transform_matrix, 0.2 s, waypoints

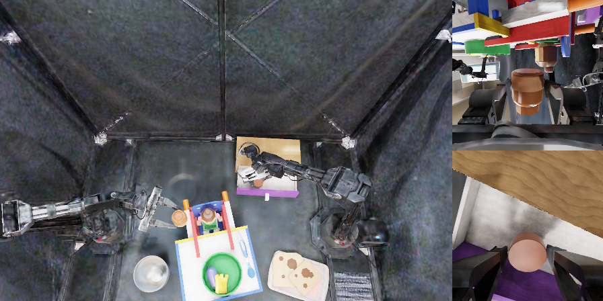R 202 -150 57, -1 0 -100, 38 -92 0, 43. L -3 153 243, -24 -95 -18, 97 -25 1, 51. Camera -231 -23 1260, 43 1 -90, 2 -100 0
right matrix: 0.924 0.382 -0.014 0.202 0.382 -0.924 -0.001 -0.150 -0.013 -0.004 -1.000 0.057; gripper: 0.043
left matrix: 0.052 0.969 -0.242 -0.003 0.173 -0.247 -0.953 0.153 -0.984 0.007 -0.181 0.243; gripper: 0.051

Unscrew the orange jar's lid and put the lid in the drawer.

right matrix: 0.927 0.376 -0.021 0.203 0.375 -0.927 -0.005 -0.152 -0.021 -0.003 -1.000 0.038; gripper: 0.000
left matrix: 0.063 0.934 -0.351 -0.063 0.193 -0.356 -0.914 0.137 -0.979 -0.010 -0.203 0.235; gripper: 0.011
